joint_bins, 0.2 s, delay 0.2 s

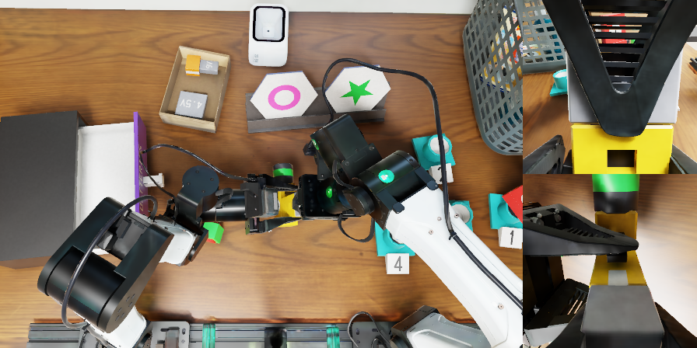R joints 32 80 66 -59 -15 31, 225 -56 173, 11 36 -93, 10 -93 -35, 33. L joints -29 103 24 68 57 16, 235 -40 138, 6 -99 -11, -99 -5 -14, 52. Camera 26 34 900, 33 -2 -94, 0 -100 2

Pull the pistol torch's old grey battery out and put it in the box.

127 125 133 125 127 127 0 129 130 126 129 128 128 30
